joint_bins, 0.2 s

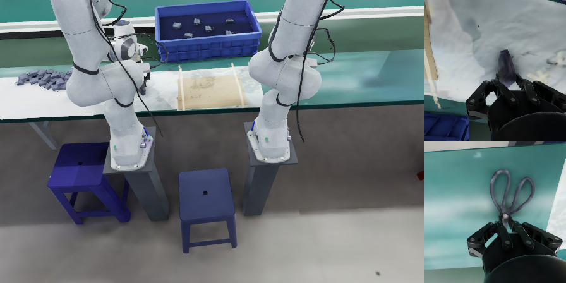R joints -36 7 8 -159 -2 167 -23, 340 -477 25, 1 0 -100, 7 100 0, 21. L joints 26 8 -22 -162 18 169 -26, 360 306 14, 0 0 -100, -20 98 0, 50. Camera -710 -24 934, 59 -2 -80, -6 -100 -1

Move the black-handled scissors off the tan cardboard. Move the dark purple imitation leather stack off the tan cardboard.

128 128 128 128 127 128 128 0 128 128 128 128 128 128 128 28
